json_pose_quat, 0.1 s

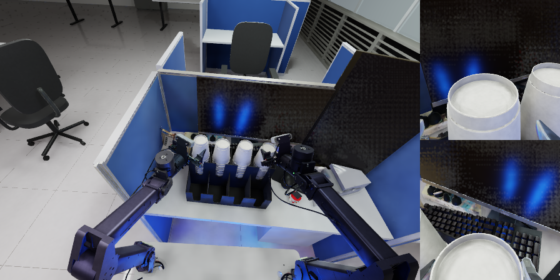R 414 -173 297, 85 37 -38, 40 -92 1, 63. L 399 149 300, 86 -51 -5, -51 -86 1, 87. Camera -83 69 869, 68 3 -74, 7 -100 3
{"right": {"position": [0.414, -0.173, 0.297], "rotation": [0.112, -0.812, -0.172, -0.547], "gripper": 0.063}, "left": {"position": [0.399, 0.149, 0.300], "rotation": [0.185, 0.698, -0.190, 0.665], "gripper": 0.087}}

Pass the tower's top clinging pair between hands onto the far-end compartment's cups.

{"right": {"position": [0.416, -0.173, 0.266], "rotation": [0.112, -0.808, -0.171, -0.553], "gripper": 0.058}, "left": {"position": [0.418, 0.136, 0.284], "rotation": [0.186, 0.691, -0.190, 0.672], "gripper": 0.088}}
